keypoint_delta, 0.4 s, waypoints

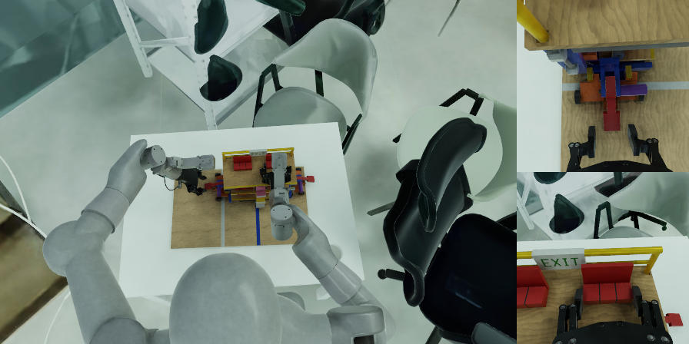R 49 1122 505, -4 49 87, 100 -3 6, 59. L -201 1220 488, 49 87 5, 8 1 -100, 40. Camera 1278, 0 92 40, 100 1 0

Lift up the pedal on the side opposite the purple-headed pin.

R500500500541499502459501497 L507512500500499495500499504
